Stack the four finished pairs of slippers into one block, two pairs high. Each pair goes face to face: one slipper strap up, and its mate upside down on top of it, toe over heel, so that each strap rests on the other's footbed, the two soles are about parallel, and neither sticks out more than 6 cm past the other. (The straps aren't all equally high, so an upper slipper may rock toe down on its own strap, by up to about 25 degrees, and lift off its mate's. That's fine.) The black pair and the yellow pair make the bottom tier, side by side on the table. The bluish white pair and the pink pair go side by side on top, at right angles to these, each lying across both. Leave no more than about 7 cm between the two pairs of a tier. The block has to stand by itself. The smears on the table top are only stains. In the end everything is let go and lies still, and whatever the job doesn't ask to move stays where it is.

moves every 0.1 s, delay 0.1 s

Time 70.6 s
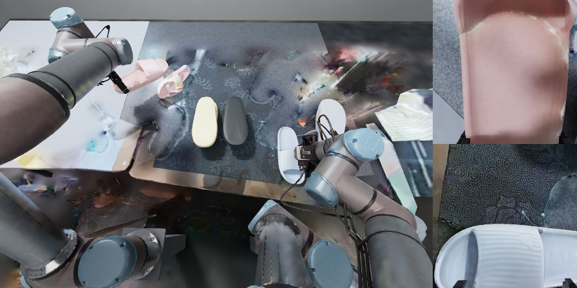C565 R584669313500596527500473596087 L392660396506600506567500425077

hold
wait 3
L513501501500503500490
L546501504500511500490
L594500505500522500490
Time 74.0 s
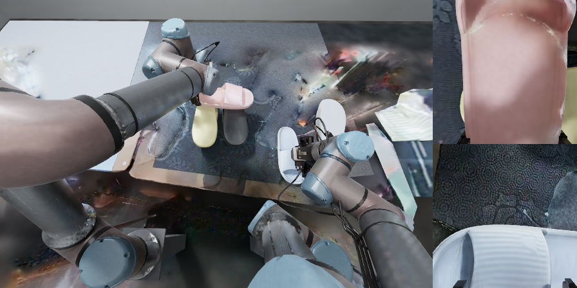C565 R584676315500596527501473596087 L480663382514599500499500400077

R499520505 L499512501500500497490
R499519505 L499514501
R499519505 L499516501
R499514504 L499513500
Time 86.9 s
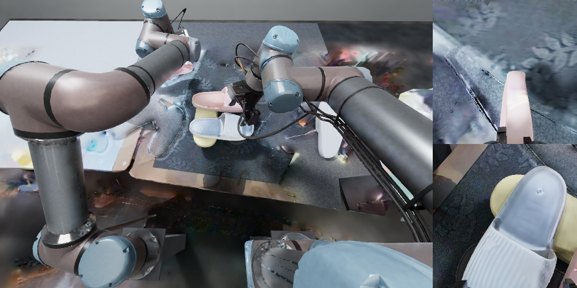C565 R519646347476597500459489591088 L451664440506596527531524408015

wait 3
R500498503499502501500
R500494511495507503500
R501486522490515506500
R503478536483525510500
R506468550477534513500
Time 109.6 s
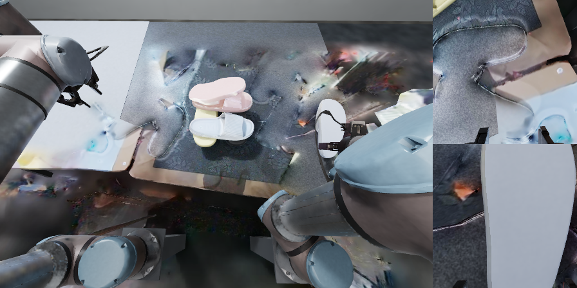C565 R624678329512590543599492489088 L398619346499599514451512414050

R501503490501504500500
R500502495
R499501497
R499501498
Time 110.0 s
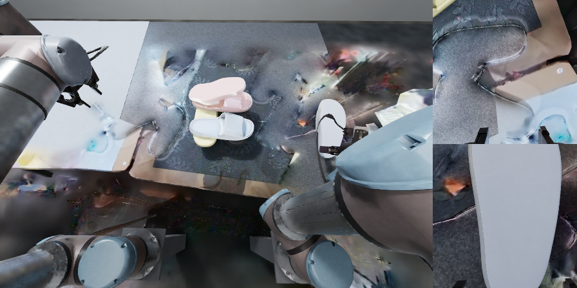C565 R625678325514589544598493484088 L398619346499599514451512414050

R499501498
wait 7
R501505503
R502511506500500501500
R502516508
R502519510
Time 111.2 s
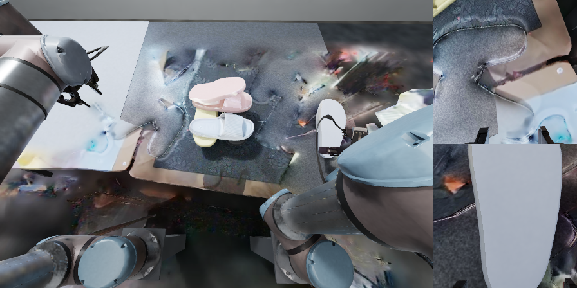C565 R624680325513589543598493484088 L398619346499599514451512414050

R502517509
R502518509501500501500
R503519510
R503520510
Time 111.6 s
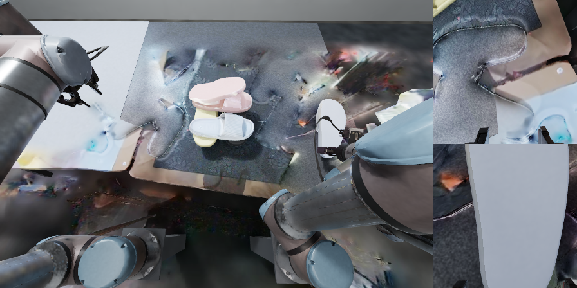C565 R625684327513589544598493484088 L398619346499599514451512414050

R503521511500500502500
R502518510
R502515512
R503512513
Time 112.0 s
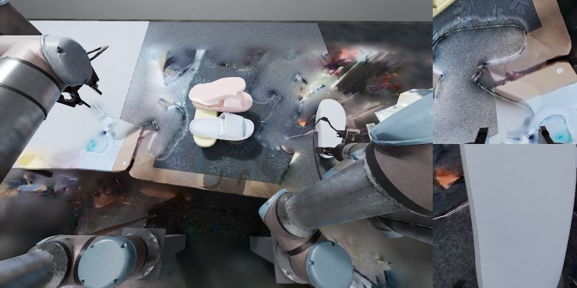C565 R626689330512589544599495484088 L398619346499599514451512414050

R502508511
R502505508
R501503506500500500460
R501502504500500500460
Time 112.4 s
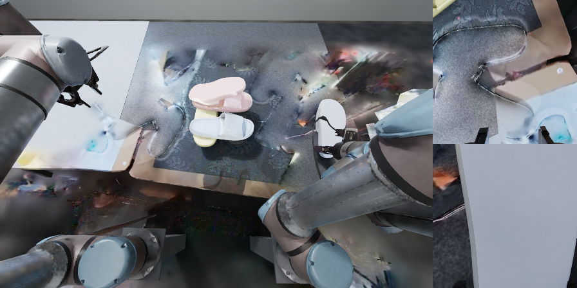C565 R626691332511589544599495484088 L398619346499599514451512414050

R501501503500500500460
R501501502
R500501502500500500460
R500501502501500500460
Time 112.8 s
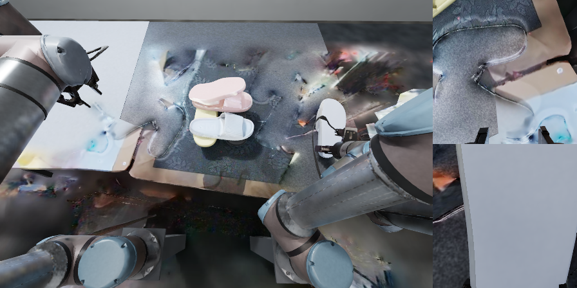C565 R626692332512589544599495484073 L398619346499599514451512414050

R500493502501500500460
R500486501500500500460
R500465501
R500446501
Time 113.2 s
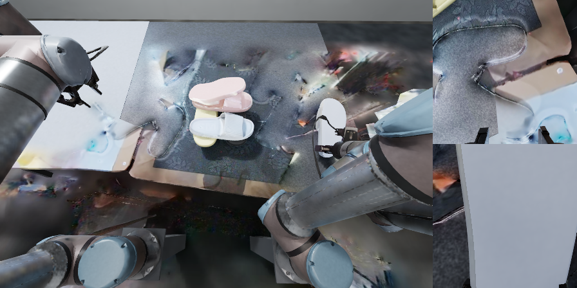C565 R626690332512589544599495484073 L398619346499599514451512414050

R486433503498492499490
R470425505497484498490
R455421506496477497490
R461439505496480497490
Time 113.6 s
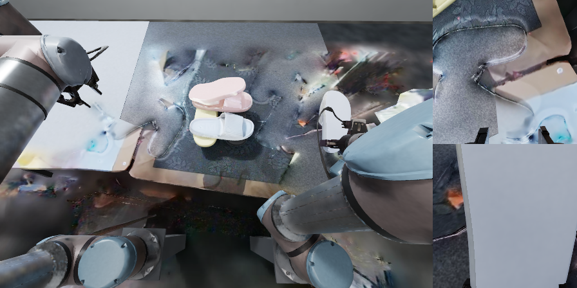C565 R624676333510590543599494489073 L398619346499599514451512414050

R455438505496477497490
R452436505495475496490
R447430506495472496490
R457444505496478497490
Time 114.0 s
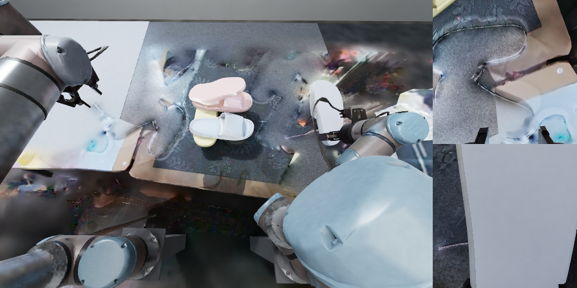C565 R611659334503591540599491512073 L398619346499599514451512414050

R454440505496476496490
R452437505496475496490
R446430506495472495490
R457444505496478496490
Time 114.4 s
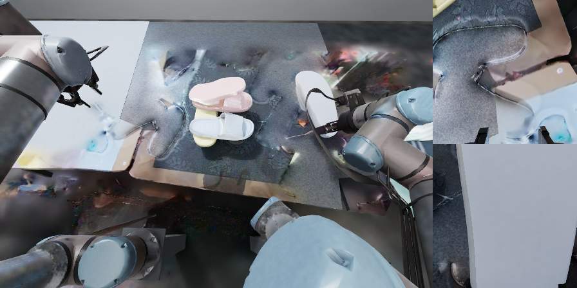C565 R602646336499593538595489529073 L398619346499599514451512414050

R454440505496476496490
R467457503497483497490
R477469503498488498490
R486481502499493499490
